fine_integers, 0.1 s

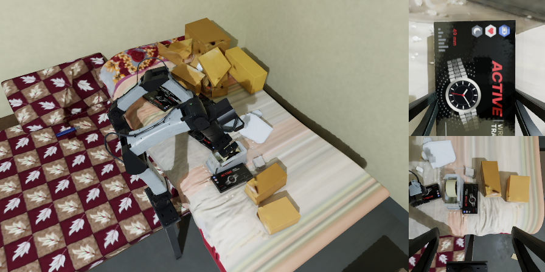R 278 -329 422, 48 0 -88, 0 -100 0, 98. L 409 6 32, 11 -39 -91, -95 -30 2, 98. Camera -81 -777 1150, 33 55 -77, 86 -52 0
27756,-32913,42173,-30416,-27,-7686,9820,40885,553,3162,22936,-16793,4710,9820

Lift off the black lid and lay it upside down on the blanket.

27762,-32914,42181,-30415,-28,-7693,9820,40581,1143,2832,22584,-16554,4671,9820
